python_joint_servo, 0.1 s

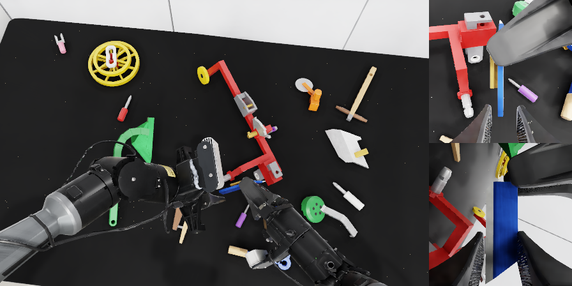R joints 37 94 -21 -6 -57 -111, 292 -53 109, 71 67 -22, -10 40 91, 26. L joints -37 94 -61 -40 36 67, 279 4 103, 15 -61 -78, -96 -27 2, 20. Camera 103 -8 800, 36 3 -93, 9 -100 0
right.servo_j([0.647, 1.638, -0.367, -0.097, -0.991, -1.932])
right.gripper.move(0.026)
left.servo_j([-0.639, 1.636, -1.065, -0.704, 0.630, 1.171])
left.gripper.move(0.020)

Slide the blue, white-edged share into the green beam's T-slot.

right.gripper.move(0.000)
left.servo_j([-0.650, 1.658, -1.061, -0.721, 0.590, 1.187])
left.gripper.move(0.019)
